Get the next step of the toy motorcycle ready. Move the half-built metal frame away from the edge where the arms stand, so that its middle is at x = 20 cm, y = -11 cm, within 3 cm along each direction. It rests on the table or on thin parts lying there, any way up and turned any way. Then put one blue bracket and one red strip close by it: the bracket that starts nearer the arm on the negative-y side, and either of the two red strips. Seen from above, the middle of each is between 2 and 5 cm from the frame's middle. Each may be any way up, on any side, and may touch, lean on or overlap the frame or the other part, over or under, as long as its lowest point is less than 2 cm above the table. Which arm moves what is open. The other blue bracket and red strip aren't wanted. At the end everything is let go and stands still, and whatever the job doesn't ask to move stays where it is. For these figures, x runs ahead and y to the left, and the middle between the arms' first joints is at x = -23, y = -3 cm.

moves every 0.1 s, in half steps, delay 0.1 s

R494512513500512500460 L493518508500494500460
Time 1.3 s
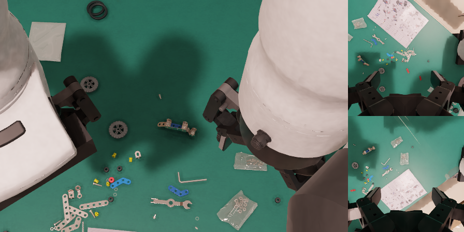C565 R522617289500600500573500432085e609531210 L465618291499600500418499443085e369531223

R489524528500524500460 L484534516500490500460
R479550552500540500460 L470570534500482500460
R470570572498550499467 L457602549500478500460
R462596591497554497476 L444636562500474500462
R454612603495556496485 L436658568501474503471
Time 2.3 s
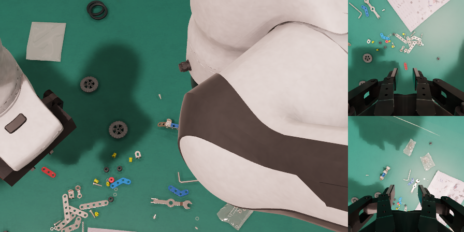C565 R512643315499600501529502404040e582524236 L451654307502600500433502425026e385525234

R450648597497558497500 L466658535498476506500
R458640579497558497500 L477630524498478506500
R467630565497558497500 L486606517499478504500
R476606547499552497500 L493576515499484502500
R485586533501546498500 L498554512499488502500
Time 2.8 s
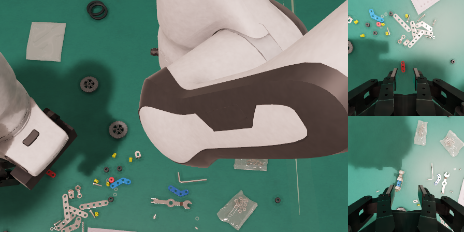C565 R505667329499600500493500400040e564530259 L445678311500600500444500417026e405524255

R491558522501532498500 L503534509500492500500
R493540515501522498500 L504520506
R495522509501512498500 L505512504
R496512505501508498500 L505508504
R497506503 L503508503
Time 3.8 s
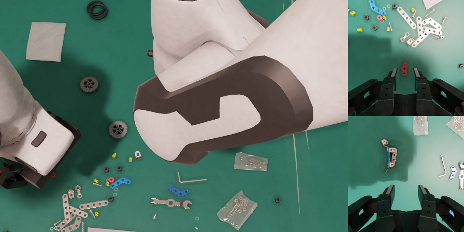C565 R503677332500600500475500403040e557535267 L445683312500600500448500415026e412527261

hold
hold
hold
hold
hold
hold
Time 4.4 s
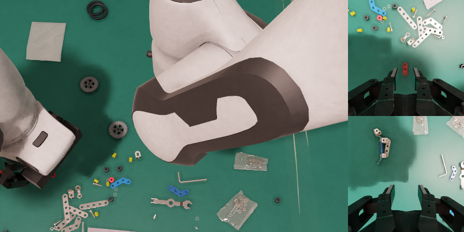C565 R503678332500600500475500403040e557536267 L446683312500600500447500415026e412527262

R510500503
R520500504
R539500510
R555500511
R579500515
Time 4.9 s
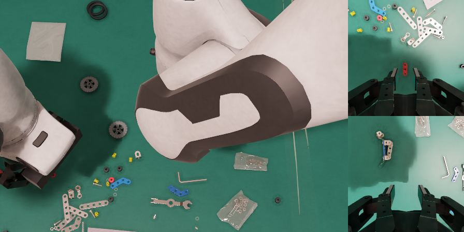C565 R505678334501600500474500404040e557536267 L446683312500600500447500415026e412527262

R596500516
R579498509499494502500
R577508504501494504500
R571518500501494504500
R562522497501494504500
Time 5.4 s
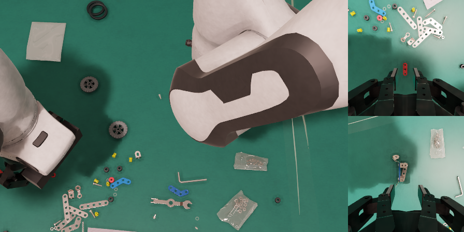C565 R518680338502600500474500404040e560536269 L446683312500600500447500415026e412527262

R546532494
R528540492
R513536492
R507530492 L498510499
R504520493 L497518501
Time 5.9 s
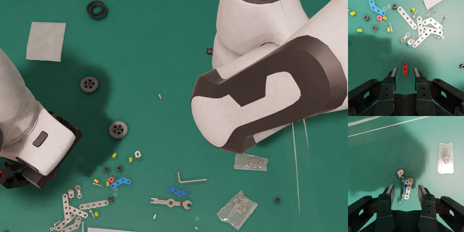C565 R525686339502600501475501403040e561537272 L446683312500600500447500415026e412527262

R502512494 L497524501
R501508496 L496530501
R501508496 L496534501
R501508496 L495534503
R501508496 L494534504
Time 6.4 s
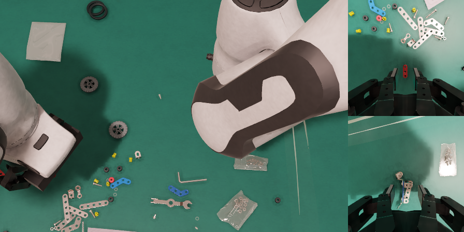C565 R525688338502600501475501403040e560538273 L446686312501600500448501415026e415528264

R501508496 L494532506
R501506496 L495526509
R501504496 L497520510
R501502496 L499516510
L499512508
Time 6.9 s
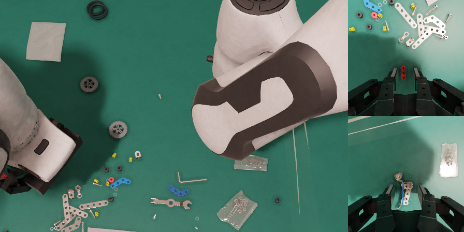C565 R525689338502600501475501403040e559539274 L445688312501600500448500415026e417529266

L499512508
R499500496 L500510506
R499500496 L499508504
R500500494 L499506502
R499500496
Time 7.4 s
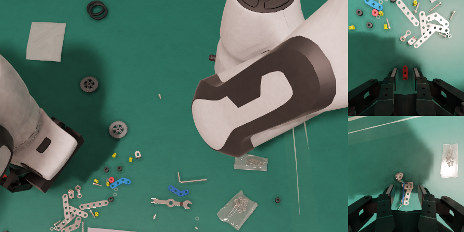C565 R525689338500600500476500403040e560539274 L445690313500600500447500415026e419530268

R499500496
hold
hold
hold
hold
R502498501500500500460 L500498500500500500474
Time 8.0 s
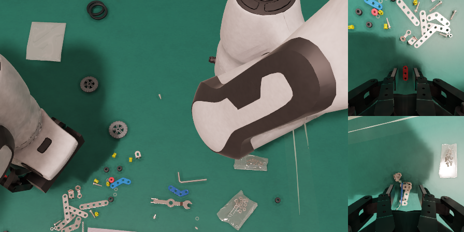C565 R525690338500600500476500403040e560539274 L445690313500600500447500415026e419530268

R502498501500500500460 L500498500500500500474
R502498501500500500463 L501498503502500501478
R500498500500500500472 L504498506502500501487
R500498500500500500481 L502500501500500500492
R500498500500500500483 L501498498500500500492
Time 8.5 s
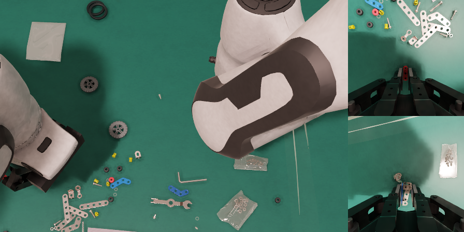C565 R525690338500600500476500403017e560539274 L445690313500600500447500415008e419530268

R500498500500500500483 L501498498500500500492
R500498500500500500483
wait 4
R500484500
R500472500
R477466507
R456464513
R448486513
R445510514497502497490
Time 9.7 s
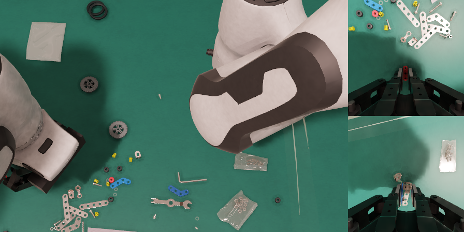C565 R523685340499600502477501403017e560538273 L446690313500600500447500415008e419530268

R460528508497504497490 L496498501
R475540505496506494490
R486536504496506494490
R489528507497504497490
R489520509
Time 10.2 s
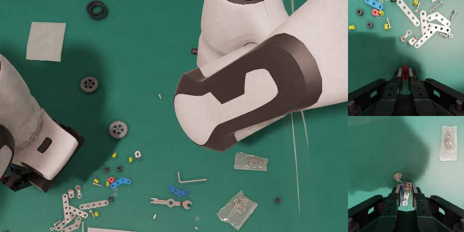C565 R518687340499600501477500403017e558539274 L445690313500600500447500415008e419530268

R489514509
R489512509
R489514509
R489512507
R492512504
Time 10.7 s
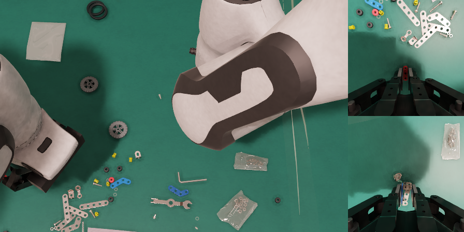C565 R518688341499600501476500403017e558540275 L445690313500600500447500415008e419530268

R496506501
hold
R504498499
R506496500
R506496500
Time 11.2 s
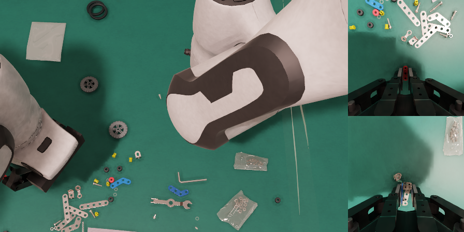C565 R516689341499600500475500403017e556541276 L445690313500600500447500415008e419530268

R504496499
R503496499
R501496498
R501496498
R501496498
R503496499
R503496499
R503496499
R503496499
R501498498
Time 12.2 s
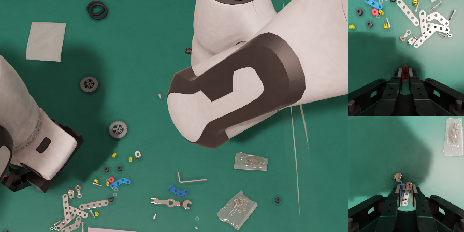C565 R517689341500600500475500403017e556541276 L445690313500600500447500415008e419530268

R503498497
R503500497
R503500497
R503502497500500500523
R503502497500500500523
R503502497500500500523 L501488498499506502492
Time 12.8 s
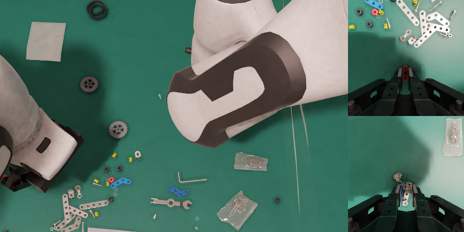C565 R517689341500600500475500403021e556541276 L445690313500600500447500415008e418530268

R501500498500500500515 L501476498499510502492
R500500500500500500506 L506450502500520500492
L511430506501528498492
R499482502 L535416515501534498492
R499466502 L557410527501538498492
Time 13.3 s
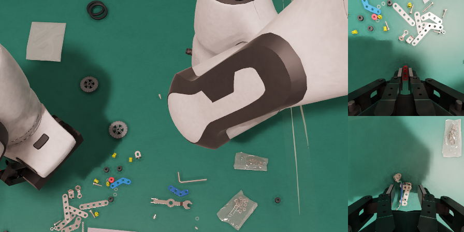C565 R517689341500600500475500403040e557541275 L446684313499600499439499421008e414528264

R500442500 L598430548501540498492
R501424498 L629454569501544498492
R514406496 L653482581500544500492
R528394492 L664506584497546501492
R573392488 L672524587495544503492
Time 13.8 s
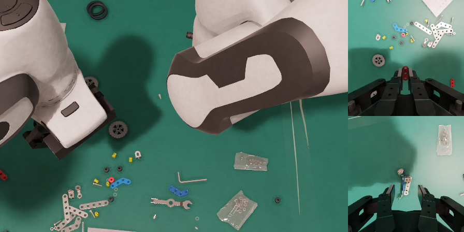C565 R517678342499600499475499403040e561536270 L463670323501600502423502437008e412526259

R612396484 L675534590495544503492
R650414479 L679536591493544502492
R672430475 L681536592493544502492
R657452477 L683536592494544500492
R633466478 L683538590494544500492
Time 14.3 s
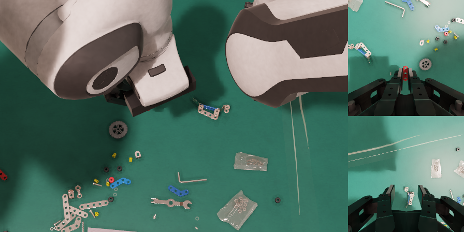C565 R538662340500600499473499404039e573527256 L491670338499600503409501458008e428534270

R592478481 L665552580494544500492
R561484488 L646564570494546500492
R533490494 L604586548494544500492
R517494499 L570600531494544500492
R511496504 L541600517496540501492
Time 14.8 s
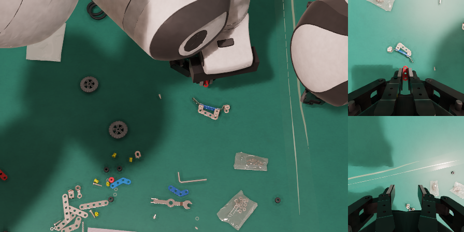C565 R553659337499600499473499404039e581525248 L515676350499600501401499483008e442548282

R509496505 L528592511496536499492
R509496505 L525572508499526497492
R509496505 L527556507499520496492
R507496504 L527540507500514494492
R503498503 L528530505500512494492
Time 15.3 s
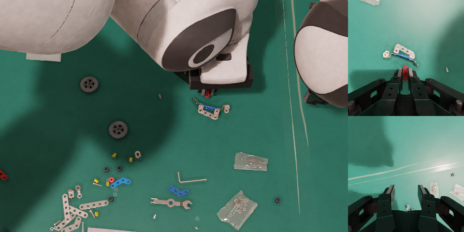C565 R554658337500600500475500403039e581525248 L515686351497600499400497495008e446554286

L526526504500510494492
L524524504502510494492
R496500501 L522524503501508496492
L523526501501508496492
L519524500499506496492
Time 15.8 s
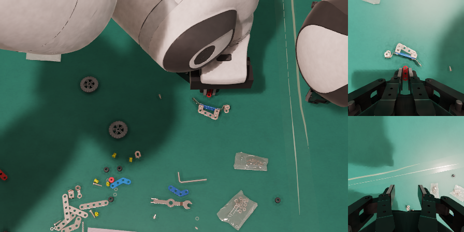C565 R554658337500600500476500403039e581525248 L516687351498600500400498497008e446556287

L515518500
L508510501
L504500501
L502494501
L500494500
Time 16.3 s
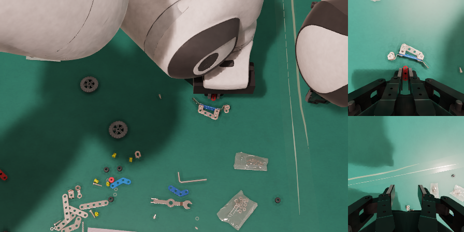C565 R554658337500600500476500403039e581525248 L518690352500600500400500500008e447558288

L499494497
L497496495
L497496495
L497496495
L497498495
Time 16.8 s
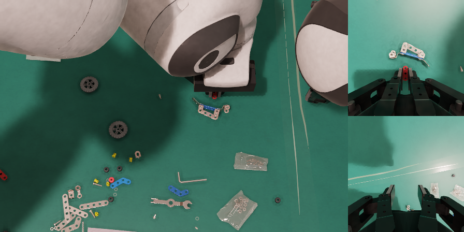C565 R554658337500600500476500403039e581525248 L518690352500600500400500499008e447558288

L496498494
L495498496
L495498496
L495498496
L495498496
L495498496
L495498496
L495496496
L497496497
L499496497
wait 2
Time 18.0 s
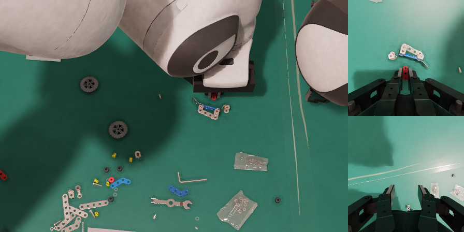C565 R554658337500600500475500403039e581525248 L518689351500600500400500499008e447558288

hold
hold
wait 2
L500502500500500500539
L500502500500500500539
L499502502500500500537
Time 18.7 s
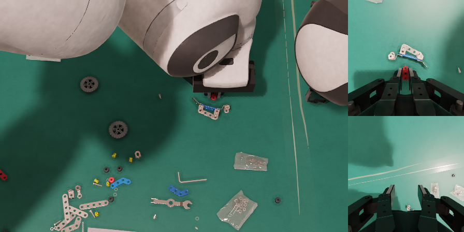C565 R554658337500600500475500403039e581525248 L518689351500600499400500499015e447557288

L501502503500500500528
L501502503500500500520
L501502503500500500511
L501484503500504500500
L501468503
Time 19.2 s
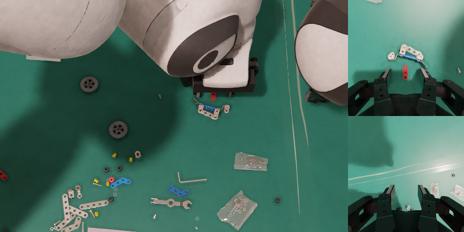C565 R554658338500600500475500403039e581525248 L518689351500600499400500499047e447557288

L501446503500508500500
L501428503502512501500
L494416486502514501500
L485410468502514501500
L465430419502516501500
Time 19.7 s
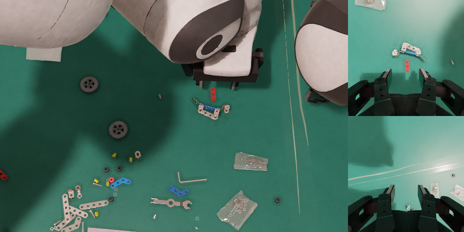C565 R554658338500600500475500403039e581525248 L519680351500600499400500505047e444552285

L447450378501516503500
L430472345501516503500
L426486331504518501500
L424498331506518500500
L425504335509516499500
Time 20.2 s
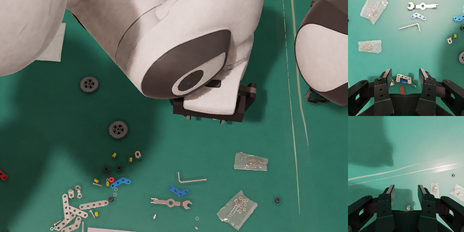C565 R554658338500600500475500403039e581525248 L512673328499600496401500515047e437541275

L435528368509514497500
L448548401509512497500
L465558445509510497500
L483562476507508498500
L499550496507504498500
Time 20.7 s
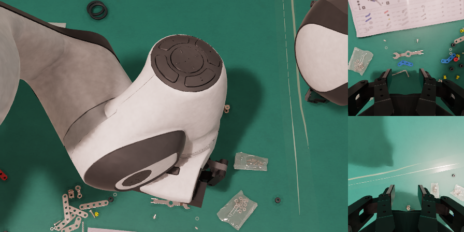C565 R554658338500600500475500403039e581525248 L501680305499600497403499526047e432535267

L509540505508502496500
L514528509506502496500
L514520509506500496500
L513512511505500497500
L513510511505500497500
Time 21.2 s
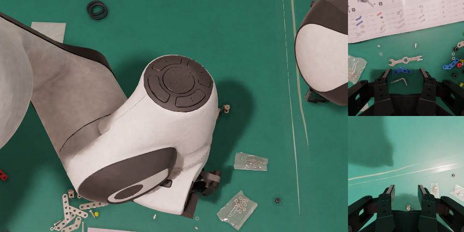C565 R554658338500600500475500403039e581525248 L500685304499600497404499527047e434536268

L513508511505500497500
L513508511505500497500
L511508510
L508508507
L506506506
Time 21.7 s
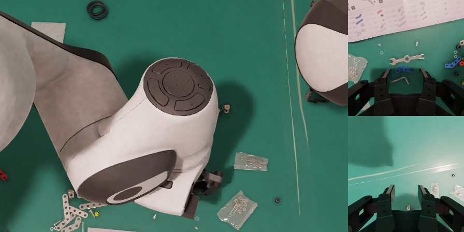C565 R554658338500600500475500403039e581525248 L501685305500600499404500528047e435537269

L504504506
L503500505
hold
hold
hold
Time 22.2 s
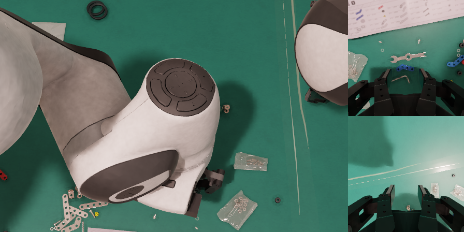C565 R554658338500600500475500403039e581525248 L502686306500600499404500527047e436537269

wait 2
L499506497
L498512499
L498518499
L499522502
L501524503
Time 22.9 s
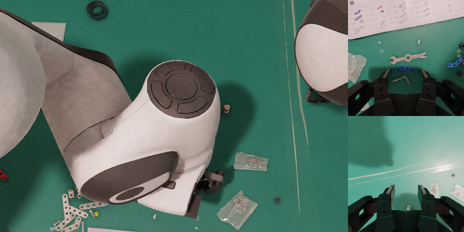C565 R554658337500600500475500403039e581525248 L501687305500600499404500527047e436538270

L503520503
L503514503
L504508501
L504504501
L504502501
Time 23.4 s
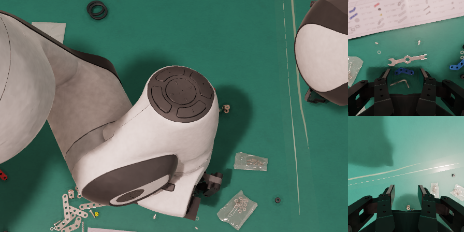C565 R554658337500600500475500403039e581525248 L501690305499600499404500527047e438539271

L504502501
hold
hold
hold
hold
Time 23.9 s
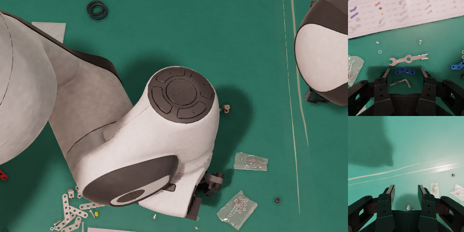C565 R554658337500600500475500403039e581525248 L501690306500600499404500527047e438539271

hold
hold
hold
L500500500
L500504500
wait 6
L500500500500500500460
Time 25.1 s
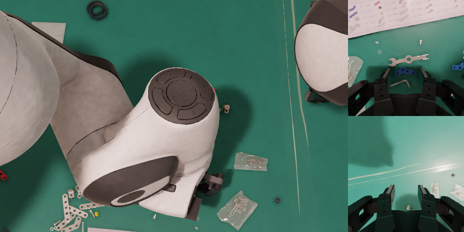C565 R554658337500600500475500403039e581525248 L502691306500600499404500527047e438540271

L500500500500500500460
L500500500500500500460
L503502499500500500466
L501502498500500500467
L501502498500500500467
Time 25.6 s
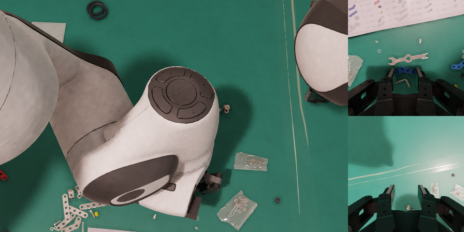C565 R554658337500600500475500403039e581525248 L501691306500600500404500527033e438540271

L501502498500500500467
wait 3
L501488498
L501474498
L504450506
L506426513
L516414543
L524410571
L539432609
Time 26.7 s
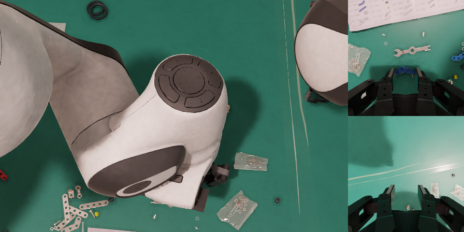C565 R554658337500600500475500403039e581525248 L505685309501600501404500527033e437539270

L550456640
L547500635495504503490
L544538617493504502490
L529564572492504504490
L517572537491504503490
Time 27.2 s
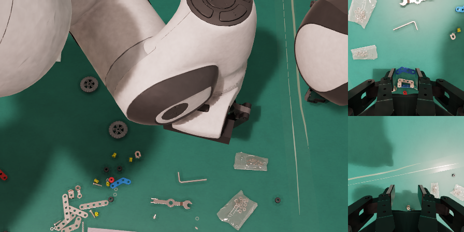C565 R554658338500600500475500403039e581525248 L513681333501600503403500525033e439543277

L510556514493506502490
L506534508494506500490
L506508508496506499490
L504492508497506497490
L504488508
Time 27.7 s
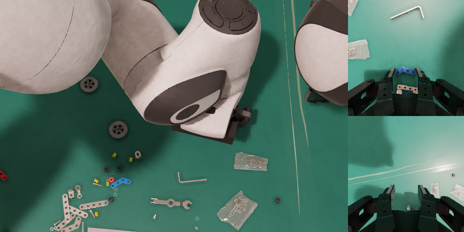C565 R554658338500600500475500403039e581525248 L514690333499600501403499525033e444550282

L502490507
L500490506
L500490506
L499490504
L499492502
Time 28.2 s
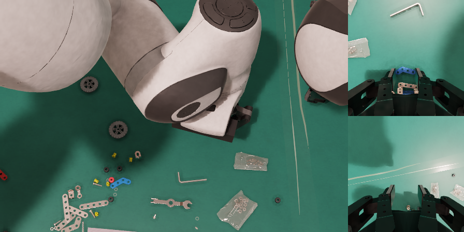C565 R554658338500600500475500403039e581525248 L515690335499600501404499527033e444550282

L499494496
L500494494
L500494494
L500496494
L497496495
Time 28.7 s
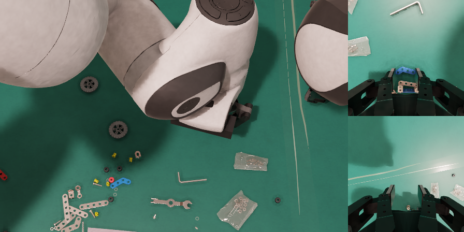C565 R554658338500600500475500403039e581525248 L515690335501600500404501528033e444550283

L497496497
L494496498
L494496498
L494496498
L496498499
hold
